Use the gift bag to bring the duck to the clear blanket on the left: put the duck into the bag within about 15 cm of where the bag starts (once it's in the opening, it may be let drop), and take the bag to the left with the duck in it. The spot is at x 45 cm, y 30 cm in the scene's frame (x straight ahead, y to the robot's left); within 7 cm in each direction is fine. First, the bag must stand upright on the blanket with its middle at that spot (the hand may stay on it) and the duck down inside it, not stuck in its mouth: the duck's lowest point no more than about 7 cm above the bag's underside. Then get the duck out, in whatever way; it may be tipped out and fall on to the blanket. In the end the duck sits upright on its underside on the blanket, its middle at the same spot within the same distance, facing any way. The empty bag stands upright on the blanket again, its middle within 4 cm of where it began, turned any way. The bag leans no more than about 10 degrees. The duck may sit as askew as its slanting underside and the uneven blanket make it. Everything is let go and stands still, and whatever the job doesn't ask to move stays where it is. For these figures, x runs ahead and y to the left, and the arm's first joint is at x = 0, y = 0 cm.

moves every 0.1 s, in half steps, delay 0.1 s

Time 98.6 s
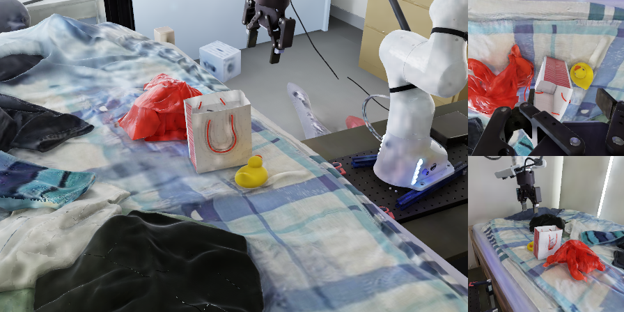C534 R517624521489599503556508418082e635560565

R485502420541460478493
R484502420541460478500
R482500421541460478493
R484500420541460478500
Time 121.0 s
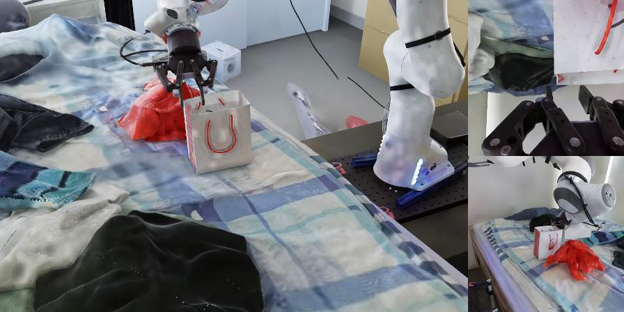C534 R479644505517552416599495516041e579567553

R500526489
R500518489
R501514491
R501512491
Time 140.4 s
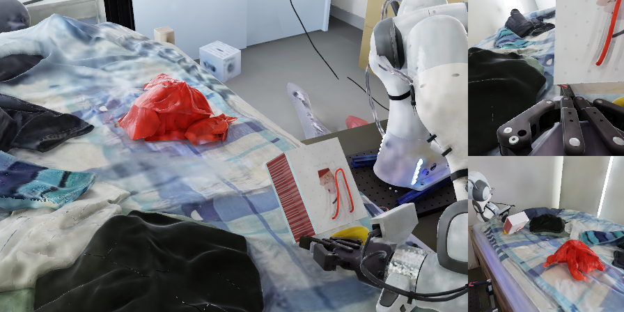C534 R531671430422519560562536569001e593597490

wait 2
R495498504
R491496510
R483492522
R472488533
R460484550
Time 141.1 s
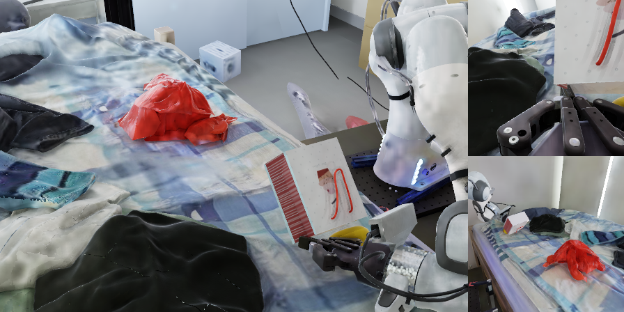C534 R530671430423519560563536569001e593597490

R452480564
R446474575492496497499
R444470582486496493499
R446458586474496489499
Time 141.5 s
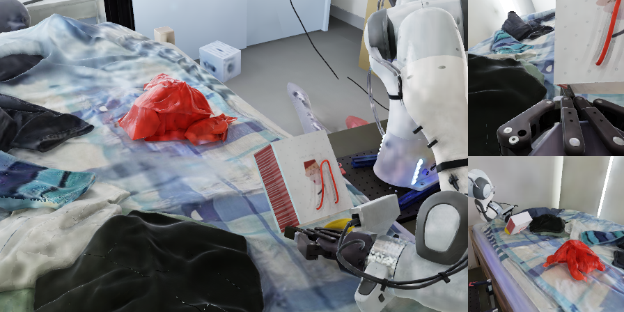C534 R522669437424520561564536568001e590591495

R452450592464496484499
R467450590455498479499
R481452589448498477499
R493456585446498476499
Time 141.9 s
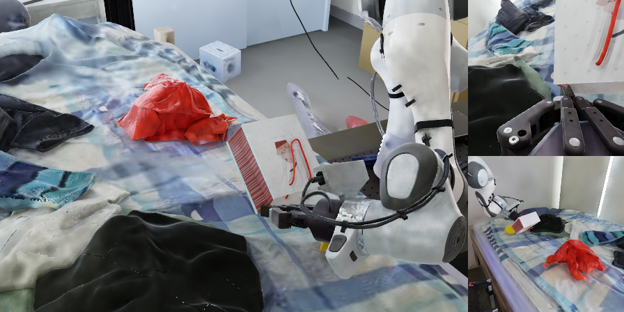C534 R513663444425534557566540563001e589581507

R500462582446498476499
R502468581447500476499
R503472578449500475499
R502472577450500472499
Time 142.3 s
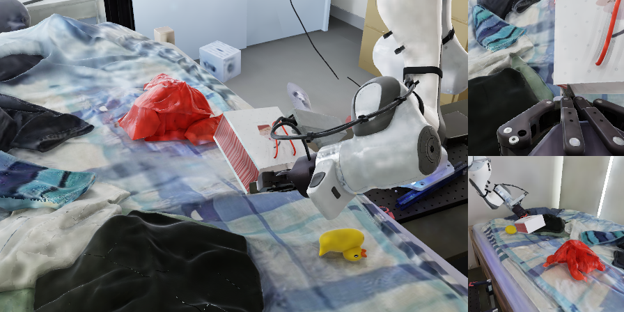C534 R508656453431559542572548550001e596567525

R501472573452500472499
R498470572455498468499
R497468570454498466499
R496468566456498466499
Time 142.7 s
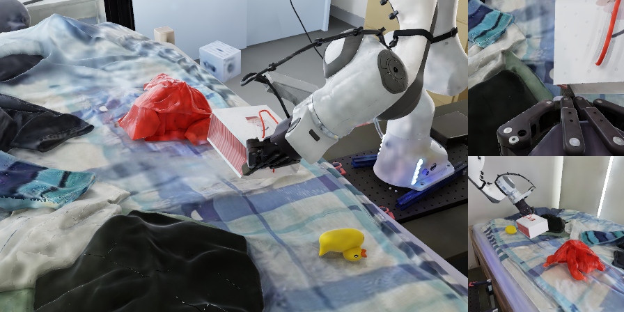C534 R505651459441575529578546542001e603561537

R495468564456498466499
R496470560456498466499
R494470556456496466499
R493470552454498466499
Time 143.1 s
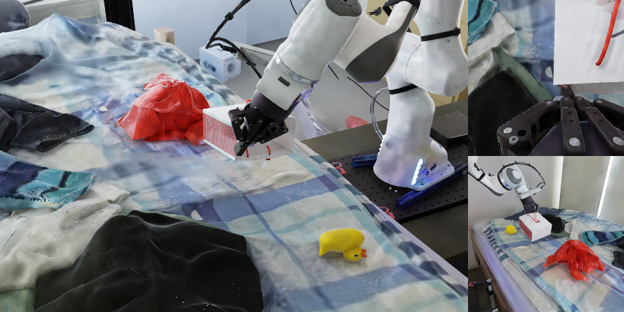C534 R502645467458590509587537534001e609559546

R490470551454498466499
R488474550453500469499
R484476547451500470499
R480480547450504472499
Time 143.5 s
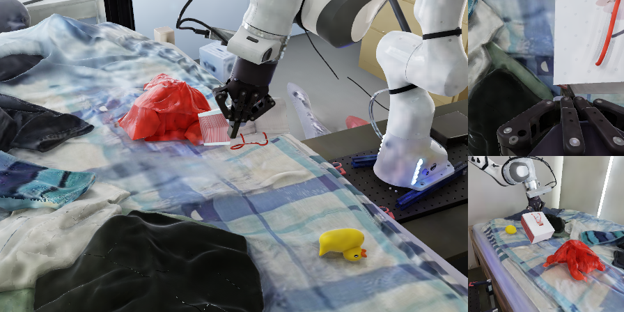C534 R498641475475596488592527528001e610558550

R477484546449506475499
R478488547450508477499
R478490547450508477499
R478492547450508477499
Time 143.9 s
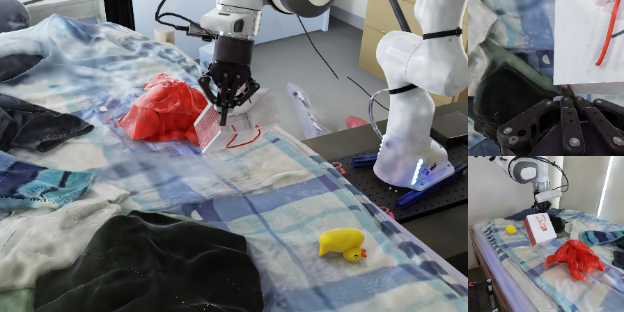C534 R493639481486593465595522520001e609558554

R474494549447508476499
R469494547447508476499
R465494546449510475499
R460494546450510477499
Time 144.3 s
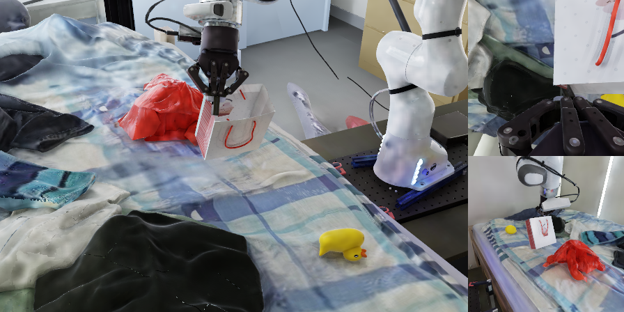C534 R490638489496582443598515513001e606559555

R457494545450510477499
R457494545447510476499
R456494545447510476499
R456510547460508481499
